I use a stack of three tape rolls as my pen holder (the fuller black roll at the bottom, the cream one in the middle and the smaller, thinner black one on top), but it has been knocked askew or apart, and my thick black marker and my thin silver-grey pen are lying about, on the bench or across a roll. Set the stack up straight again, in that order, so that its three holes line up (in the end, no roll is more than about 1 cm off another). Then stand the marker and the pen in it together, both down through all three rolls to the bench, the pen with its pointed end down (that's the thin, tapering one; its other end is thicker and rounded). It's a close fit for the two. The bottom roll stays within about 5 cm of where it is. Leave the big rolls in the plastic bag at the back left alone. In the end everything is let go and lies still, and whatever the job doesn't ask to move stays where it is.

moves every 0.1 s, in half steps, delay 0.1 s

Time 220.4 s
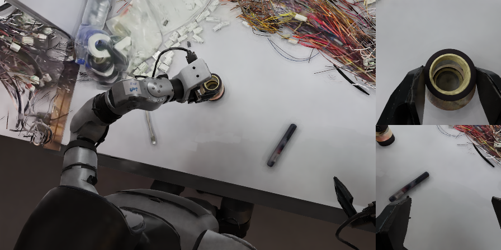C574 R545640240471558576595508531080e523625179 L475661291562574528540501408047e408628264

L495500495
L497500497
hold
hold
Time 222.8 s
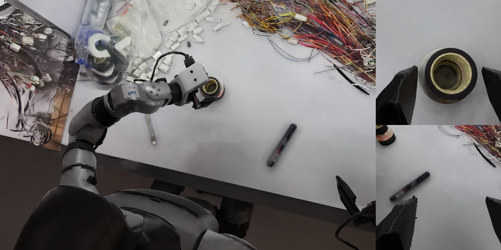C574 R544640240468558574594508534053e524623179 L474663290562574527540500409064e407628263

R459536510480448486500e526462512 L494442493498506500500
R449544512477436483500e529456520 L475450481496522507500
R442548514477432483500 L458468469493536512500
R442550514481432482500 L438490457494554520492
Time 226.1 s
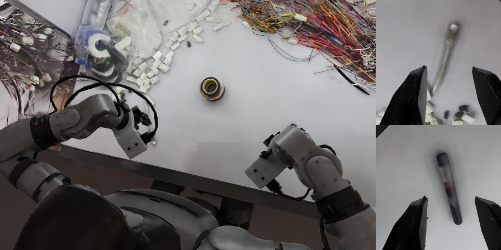C574 R513662248497600497429501571042e537608209 L429660264506599489412500452044e383603251

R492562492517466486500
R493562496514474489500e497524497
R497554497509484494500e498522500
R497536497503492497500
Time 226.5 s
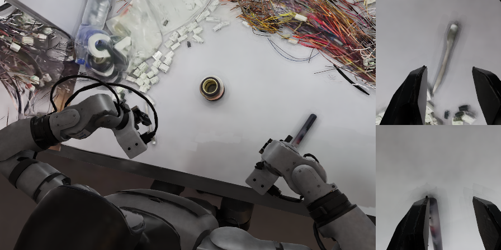C574 R512672247504600505419500559042e536612209 L429660264506599489412500452044e383603251

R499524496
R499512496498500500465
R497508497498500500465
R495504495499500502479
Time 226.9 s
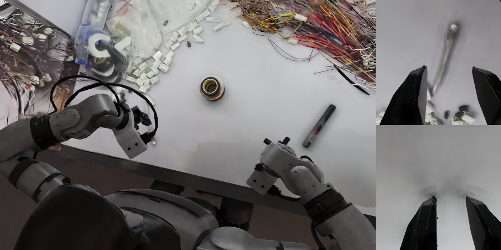C574 R512675247505600506419501558010e536613209 L429660264506599489412500452044e383603251

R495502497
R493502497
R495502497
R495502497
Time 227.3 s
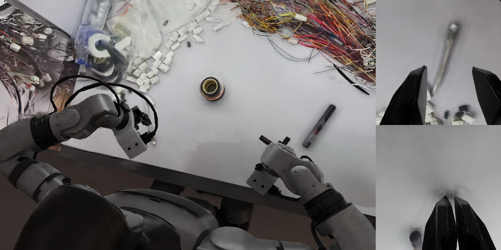C574 R512675247505600506419501558005e536613209 L429660264506599489412500452044e383603251

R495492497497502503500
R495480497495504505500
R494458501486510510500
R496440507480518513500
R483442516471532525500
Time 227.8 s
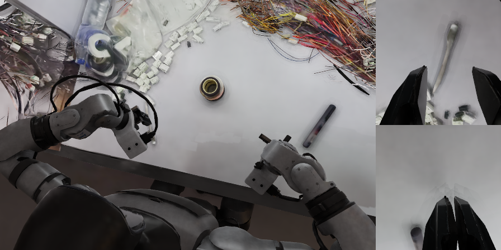C574 R511669248500600500422500562005e536612211 L429660264506599489412500452044e383603251

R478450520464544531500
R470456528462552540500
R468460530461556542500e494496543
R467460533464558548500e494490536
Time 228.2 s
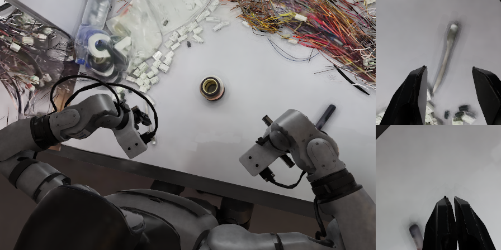C574 R506661253476596483441500581005e535612217 L429660264506599489412500452044e383603251

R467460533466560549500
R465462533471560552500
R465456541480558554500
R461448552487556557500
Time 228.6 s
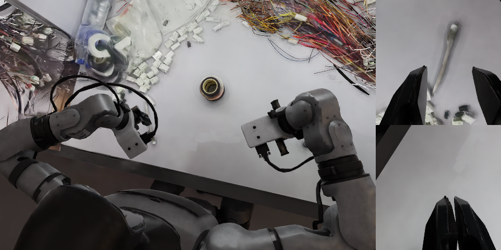C574 R500656258443580480473504596005e534613221 L429660264506599489412500452044e383603251

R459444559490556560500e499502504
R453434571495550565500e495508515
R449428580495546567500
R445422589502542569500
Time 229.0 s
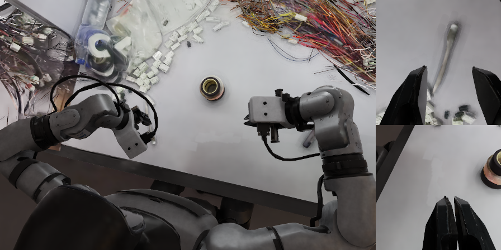C574 R491647268415552498502506600005e533616223 L429660264506599489412500452044e383603251

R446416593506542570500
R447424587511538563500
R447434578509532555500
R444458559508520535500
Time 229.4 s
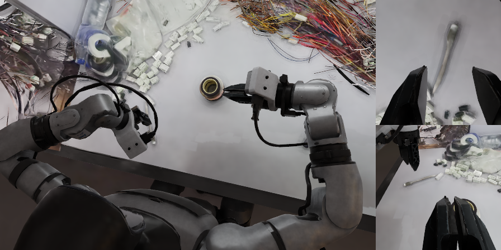C574 R480637283404517521522508597005e529622227 L429660264506599489412500452044e383603251

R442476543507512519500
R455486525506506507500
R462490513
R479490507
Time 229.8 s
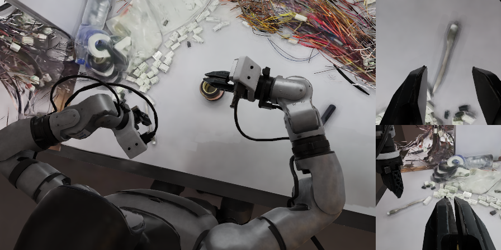C574 R473636289404509528529509595005e526626230 L429660264506599489412500452044e383603251

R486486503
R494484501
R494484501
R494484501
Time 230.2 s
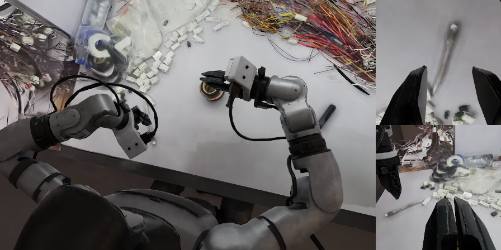C574 R472637289405510528529509595005e526627230 L429660264506599489412500452044e383603251

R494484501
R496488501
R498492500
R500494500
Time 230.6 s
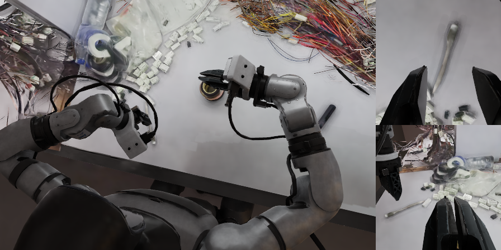C574 R471635289404509527528508596005e526626231 L429660264506599489412500452044e383603251

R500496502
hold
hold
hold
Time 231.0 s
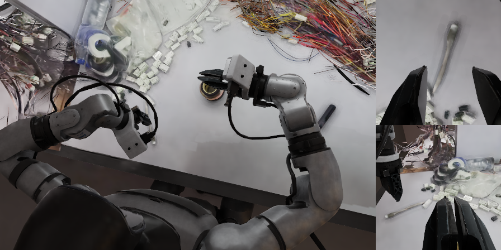C574 R471635289404509527527508596005e525626231 L429660264506599489412500452044e383603251

hold
R511506495498496492540
R520512489496492484540
R543528475494482465531
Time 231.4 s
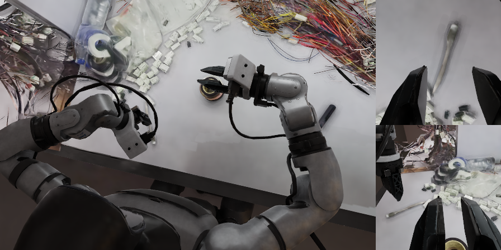C574 R472635288404511524525507596037e526624231 L429660264506599489412500452044e383603251

R563546462490476449512
R580556454489472435500
R585562451490470431500
R591564450493468428500
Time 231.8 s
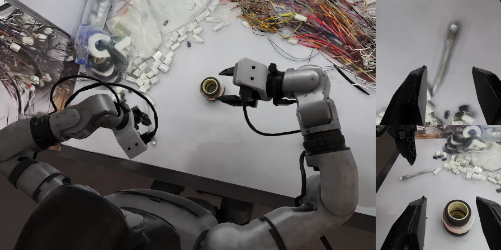C574 R484641281410544507510504599048e529617231 L429660264506599489412500452044e383603251

R593564449495468429500
R597558450502466430500
R601554451504464431500
R606548452509458434500
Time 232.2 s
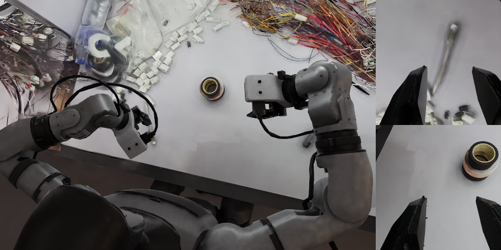C574 R500650273436576491490503599048e531611230 L429660264506599489412500452044e383603251

R608542454512454438500
R613538455517452442500
R615536456521450443500e514466466
R611536455522452447500e515464459
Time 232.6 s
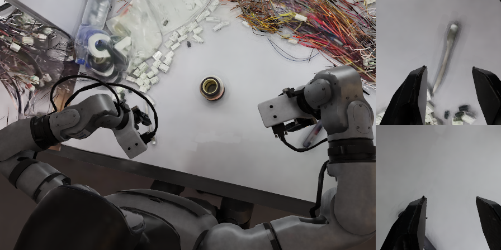C574 R518656266470594488463500593048e533607226 L429660264506599489412500452044e383603251

R604536453521452452500
R574532464516462465500
R555522472512474474500
R531512484505488486500
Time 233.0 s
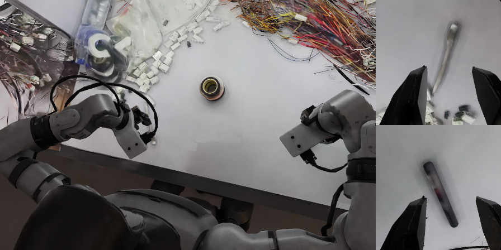C574 R531661260493600497442499581048e535603220 L429660264506599489412500452044e383603251

R520508487500496492500
R511506493
R511504493
R510504491
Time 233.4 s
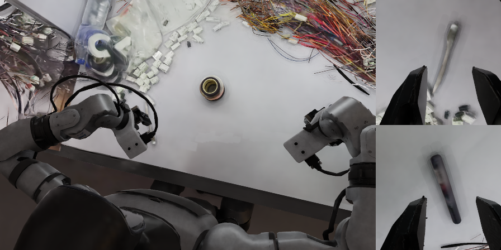C574 R533661260496600498439499579048e535602219 L429660264506599489412500452044e383603251

R510504491
R508504492
R507502496
R505502497
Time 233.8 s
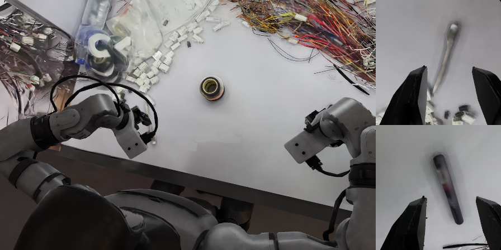C574 R533661259497600497439501580048e536602218 L429660264506599489412500452044e383603251

R503502497
hold
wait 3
R500508498503490497493
R500518498506482492493
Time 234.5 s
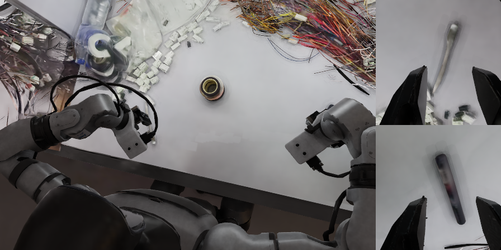C574 R534662259497600497439501580046e536603218 L429660264506599489412500452044e383603251

R497538495509466487500
R495554497515456486500
R496556499512464489500
R497550505509478494500
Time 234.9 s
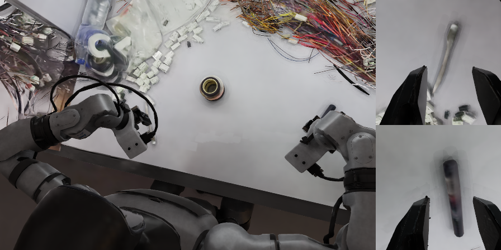C574 R534671257504600503425501566042e536604217 L429660264506599489412500452044e383603251

R496532507505490497500
R497520503
R499510502502498500464
R494506501500498502464
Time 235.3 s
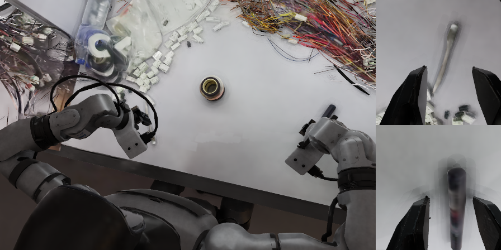C574 R534675258506600506422501563028e536606217 L429660264506599489412500452044e383603251

R494504501500498502479
R494504501498498500492
R494502501498498500492
R494502501498500500492
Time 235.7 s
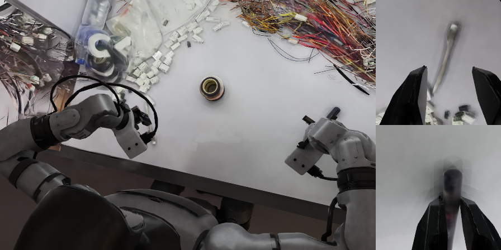C574 R534675258506600506422501562016e536606217 L429660264506599489412500452044e383603251

R494502499
R494502499
R496502501
hold
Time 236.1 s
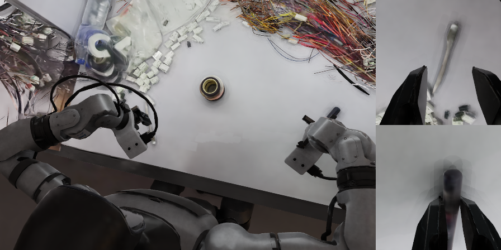C574 R534675258506600505422502563016e536606217 L429660264506599489412500452044e383603251

R496502499
R496502499
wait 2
R498492500
R498480500499502504490
R492458500492508508490
R491438504486516511490
R476436510476532520490
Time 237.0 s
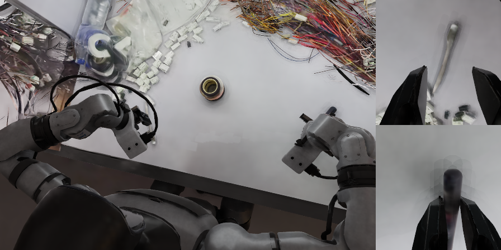C574 R531670259501600501424500565016e535606219 L429660264506599489412500452044e383603251

R458444512468544528490
R440452516466552537490
R437454519467558541490
R433454522470560546490
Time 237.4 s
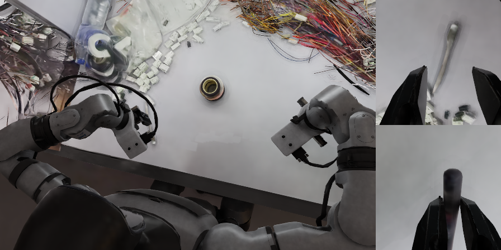C574 R521662261479596484445502583016e534606225 L429660264506599489412500452044e383603251

R432452524474560547490
R431450531479558550490
R430446535484558553490
R427440546488552560490e496494509
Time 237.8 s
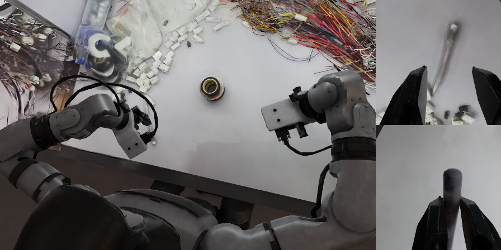C574 R509655266446582483477505597016e532608228 L429660264506599489412500452044e383603251

R428436550491548564490e495498512
R427434556493542567490
R428432560496540571490
R429426564503540571490
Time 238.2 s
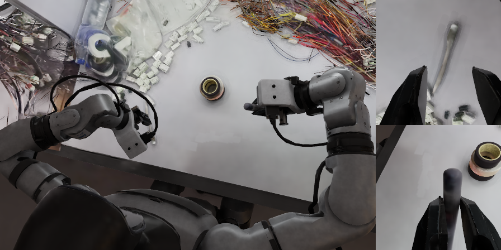C574 R495646274416554497501508600016e531610230 L429660264506599489412500452044e383603251

R432422568506540570490
R430428562510536561490
R427436556513530554490
R432456541513518536490
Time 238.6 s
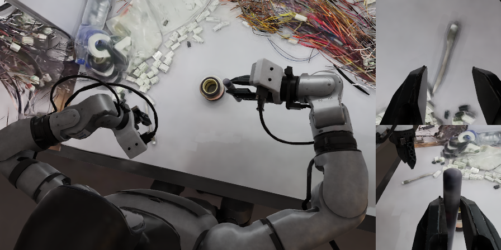C574 R482638285404519520523511597016e530615231 L429660264506599489412500452044e383603251

R434472532511510520490
R451482520508504508490
R466488512507500503490
R483488506506498499490
